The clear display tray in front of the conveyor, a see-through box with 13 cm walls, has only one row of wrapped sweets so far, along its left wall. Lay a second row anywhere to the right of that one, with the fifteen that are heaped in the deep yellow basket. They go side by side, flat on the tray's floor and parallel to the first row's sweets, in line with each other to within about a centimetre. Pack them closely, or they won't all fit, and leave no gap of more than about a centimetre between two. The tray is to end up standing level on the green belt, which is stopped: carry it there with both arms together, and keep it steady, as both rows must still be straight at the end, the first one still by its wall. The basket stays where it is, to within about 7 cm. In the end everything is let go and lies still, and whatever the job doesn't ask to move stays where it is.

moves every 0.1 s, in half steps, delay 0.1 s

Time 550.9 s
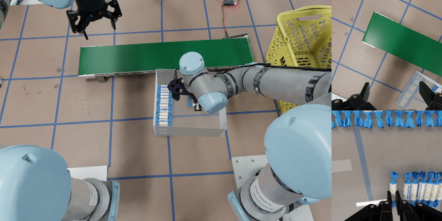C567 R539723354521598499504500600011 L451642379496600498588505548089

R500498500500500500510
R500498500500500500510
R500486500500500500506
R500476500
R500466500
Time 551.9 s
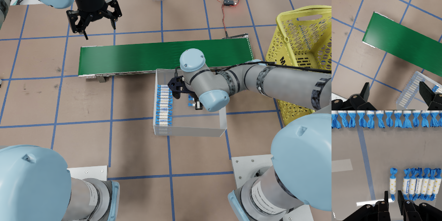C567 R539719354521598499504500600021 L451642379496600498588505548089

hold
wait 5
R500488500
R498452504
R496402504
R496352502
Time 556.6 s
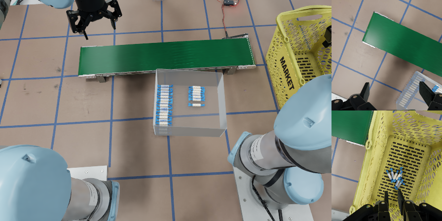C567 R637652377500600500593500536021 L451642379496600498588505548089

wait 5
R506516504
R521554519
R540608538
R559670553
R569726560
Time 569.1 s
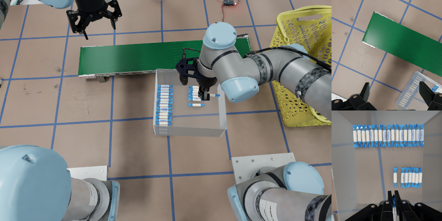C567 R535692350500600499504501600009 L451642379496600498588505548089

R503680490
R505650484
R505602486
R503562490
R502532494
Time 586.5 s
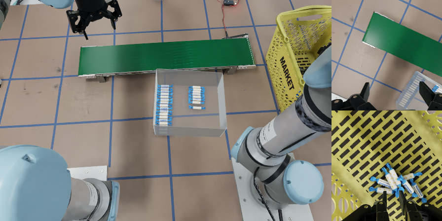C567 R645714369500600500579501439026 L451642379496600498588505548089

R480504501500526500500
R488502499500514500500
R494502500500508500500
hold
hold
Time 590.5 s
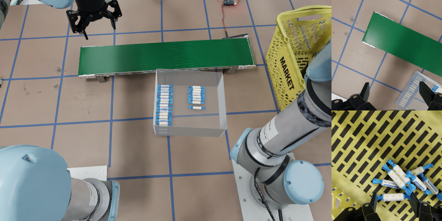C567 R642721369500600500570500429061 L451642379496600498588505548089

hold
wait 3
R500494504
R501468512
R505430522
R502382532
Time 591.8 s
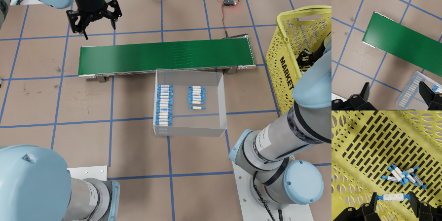C567 R642694374500600500570500429061 L451642379496600498588505548089

R457302486
R451316473
R450330467
R456362470
R467406476
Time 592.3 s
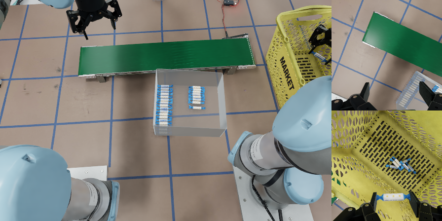C567 R636664373500600500570500429061 L451642379496600498588505548089

R479444485
R488472491
R494486496
R496494500
R500500500
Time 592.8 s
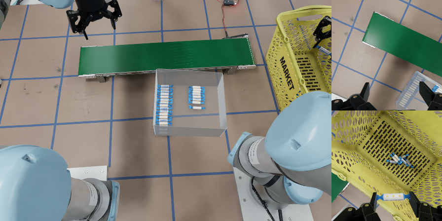C567 R633654370500600500570500429061 L451642379496600498588505548089

R500504502
R502506502
R502506502
R502506502
R502506500
R500504500
hold
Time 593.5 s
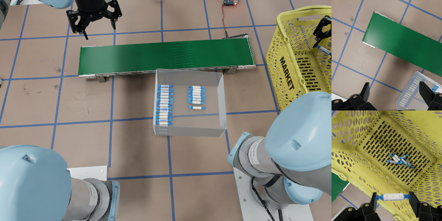C567 R632654370500600500570500429061 L451642379496600498588505548089

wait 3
R490502501500498500490
R461512510500492500490
R415526521500482500490
R360544531500470500490
R306560530500460500490
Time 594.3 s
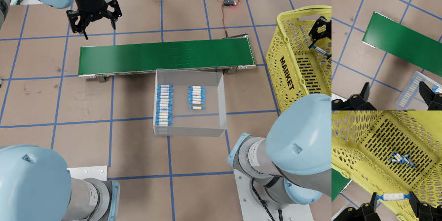C567 R628656371500600500572500431061 L451642379496600498588505548089

R257576521500450500490
R299562511500458500490
R272570492500454500490
R251576469500448500490
R299562467500458500490
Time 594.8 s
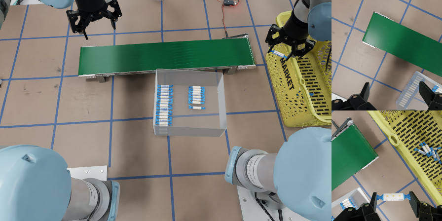C567 R597666374500600500586500449061 L451642379496600498588505548089

R277570444500452500490
R268574418500450500490
R316560428502460500490
R307564406502456500490
R315564392502456500490
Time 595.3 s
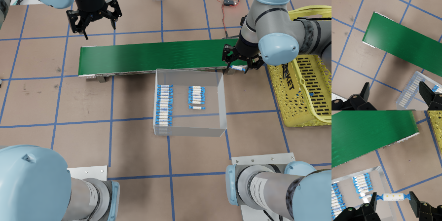C567 R564676366500600500596500471061 L451642379496600498588505548089

R324562380500456500490
R346556384500460500490
R383544404500468500490
R425530434500478500490
R456518460500488500490
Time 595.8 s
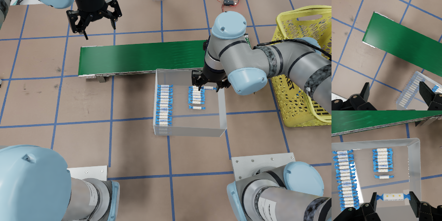C567 R540685350500600500600500492061 L451642379496600498588505548089

R477510479500494500490
R489504489
R494502496
hold
hold
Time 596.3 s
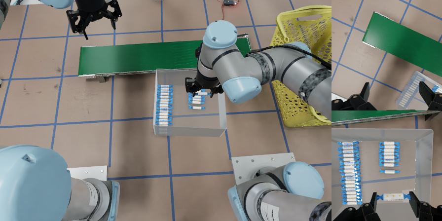C567 R536686347500600500600500496061 L451642379496600498588505548089

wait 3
R500514504
R497556510
R495608512
R497658510
R500688500
R505688490
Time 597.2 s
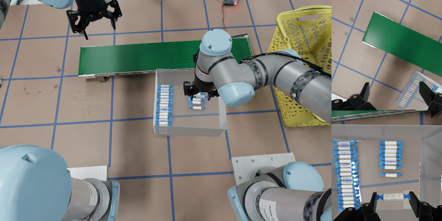C567 R535697348500600500600500496061 L451642379496600498588505548089

R507656484
R507606484
R505562488
R504532494
R502516498
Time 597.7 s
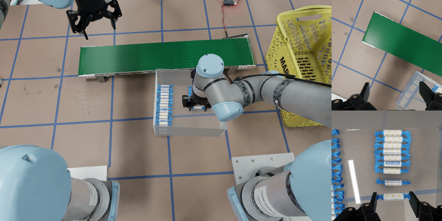C567 R535718346500600500600500496061 L451642379496600498588505548089

R502506500
hold
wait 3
R500512500
R500522500
R500530500
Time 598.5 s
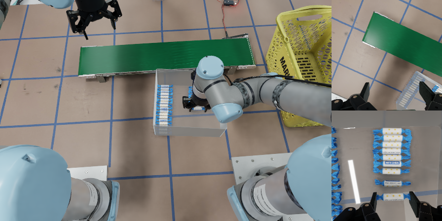C567 R536720346500600500600500496061 L451642379496600498588505548089

R500530500
R500526500
R500524500
R500516508
R499510514
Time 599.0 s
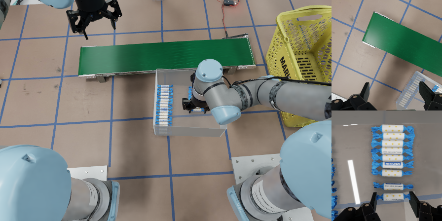C567 R536724346500600500600500496061 L451642379496600498588505548089

R499506520
R499502524
R499500524
R499500524
R501498522
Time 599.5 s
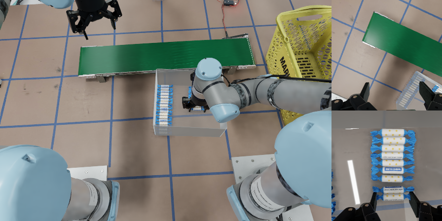C567 R536725349500600500600500496061 L451642379496600498588505548089

R499498516
R499498512
R500498506
R500500504500500500514
R500500502500500500509
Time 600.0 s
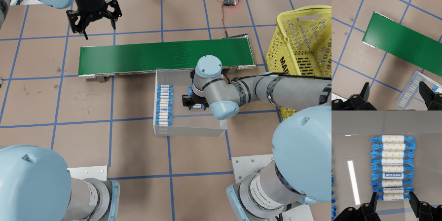C567 R536725351500600500600500496061 L451642379496600498588505548089

R500500502500500500509
R498500502500500500509
R498500500500500500508
R500500500
hold
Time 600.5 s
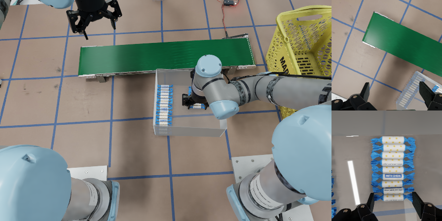C567 R536725351500600500600500496070 L451642379496600498588505548089

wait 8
R500486500
R500474500
R500466500
R498470502
R498478502
R498486502
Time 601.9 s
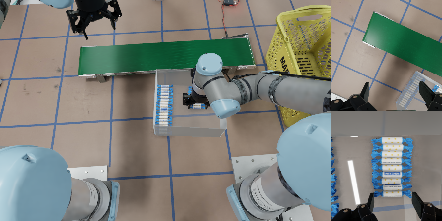C567 R536723351500600500600500496070 L451642379496600498588505548089

R498492502
R498496502
hold
hold
hold
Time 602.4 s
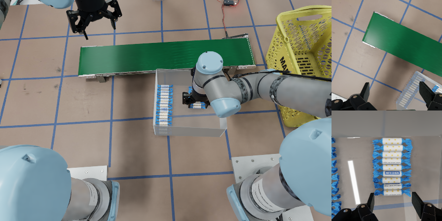C567 R536721351500600500600500496070 L451642379496600498588505548089

hold
R500488502
R498450508
R496398508
R496344506
R498308494
R503300482
R505328476
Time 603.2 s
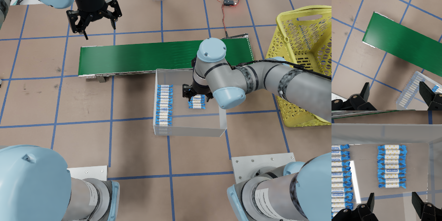C567 R535705352500600500600500496070 L451642379496600498588505548089

R505380478
R505426484
R503462490
R502482496
R500492498
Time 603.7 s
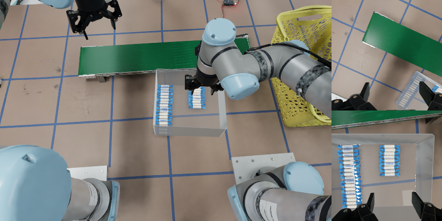C567 R536687349500600500600500496070 L451642379496600498588505548089

hold
hold
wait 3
R508498506
R525492521
R556480543
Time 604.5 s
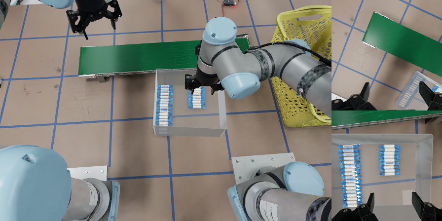C567 R536686349500600500600500496070 L451642379496600498588505548089

R593466567
R634452587500502500500
R675438599
R713426601500504500500
R676440577
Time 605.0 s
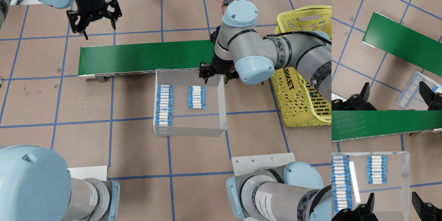C567 R551681360500600500600500495070 L451642379496600498588505548089

R699434567
R723428554
R756416540500504500500
R709432525
R722428508
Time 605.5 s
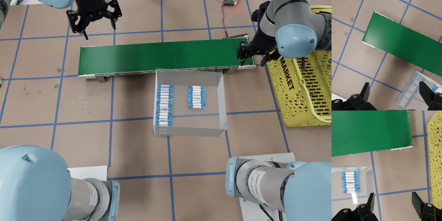C567 R583670370500600500600500494070 L451642379496600498588505548089

R727424488
R740420469500504500500
R688436468
R681436454
R665440445
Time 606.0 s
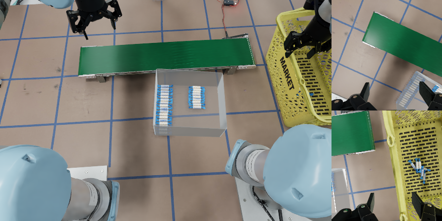C567 R616659369500600500600500492070 L451642379496600498588505548089

R658442438
R637448439500502500500
R605460450
R568474466
R539484480
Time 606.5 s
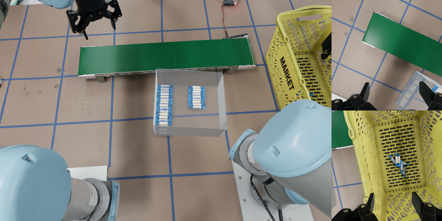C567 R638651361500600500600500491070 L451642379496600498588505548089

R519492489
R508496494
R504498498
hold
hold
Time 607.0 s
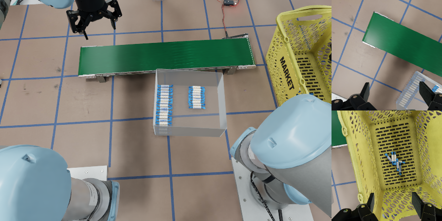C567 R641650359500600500600500491070 L451642379496600498588505548089

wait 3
R506512502
R520542507
R539586514
R559640515
R573688512500502500500
R578726502
R573748488
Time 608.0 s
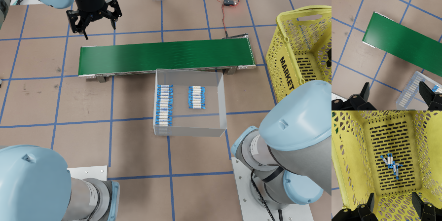C567 R648664361500600500600500491070 L451642379496600498588505548089

R551696485
R538696470
R524688459
R515682453
R507664450
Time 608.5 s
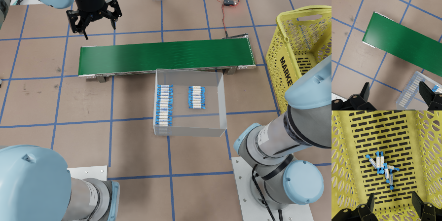C567 R657696359500600500599500490070 L451642379496600498588505548089

R500626458
R496584470
R495550482
R497526490
R498514494
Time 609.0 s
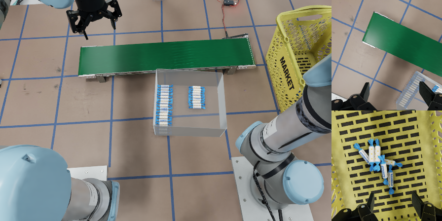C567 R657713353500600500599500490070 L451642379496600498588505548089

R498508496
R498504498
hold
hold
hold
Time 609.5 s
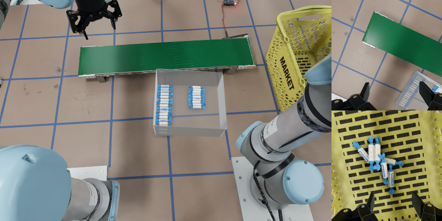C567 R657714353500600500599500490070 L451642379496600498588505548089

hold
R500502500500500500460
R500506500500496500460
R500508500500496500460
R500510500
R502512500500498500467
